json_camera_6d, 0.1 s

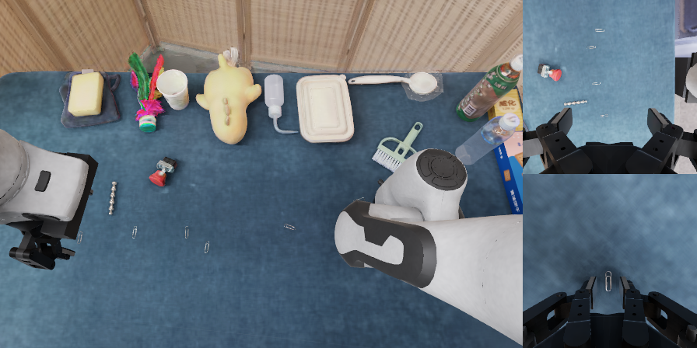R 252 108 823, 0 35 94, -75 62 -24, 28. L -271 69 539, 1 36 93, -12 93 -36, 85. Camera 834, 0 -36 -93
{"right": {"position": [0.252, 0.108, 0.823], "rotation": [0.666, 0.698, -0.263, -0.746, 0.623, -0.236], "gripper": 0.028}, "left": {"position": [-0.271, 0.069, 0.539], "rotation": [0.993, 0.105, -0.050, -0.116, 0.925, -0.361], "gripper": 0.085}}

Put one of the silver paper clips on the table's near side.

{"right": {"position": [0.252, 0.112, 0.832], "rotation": [0.664, 0.698, -0.267, -0.747, 0.621, -0.235], "gripper": 0.028}, "left": {"position": [-0.271, 0.069, 0.539], "rotation": [0.993, 0.105, -0.050, -0.116, 0.925, -0.361], "gripper": 0.085}}
